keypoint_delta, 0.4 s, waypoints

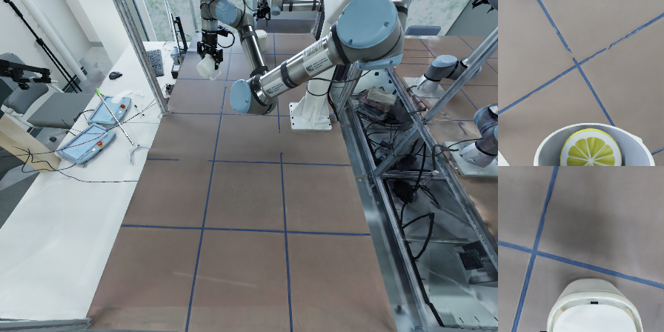R 99 813 1956, 0 100 0, -98 0 -22, 88. L -204 628 1058, -13 98 -13, 84 4 -54, 81. Camera 1024, 0 83 56, 100 0 0

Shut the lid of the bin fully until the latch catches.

R500500500496500499505500501 L497560511468506525475480467
